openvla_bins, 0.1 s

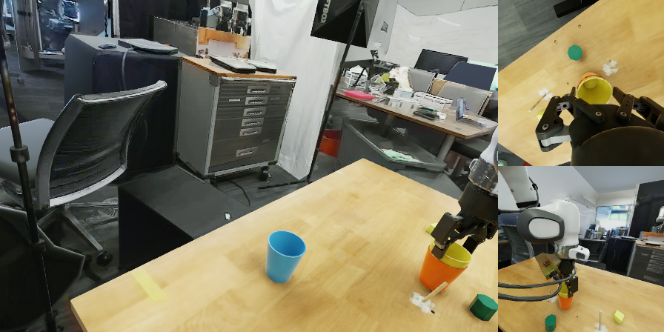R 433 190 638, -18 88 44, -94 -2 -34, 88. Camera 460, 18 -88 -44

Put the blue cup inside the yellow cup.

128 128 128 128 128 128 255
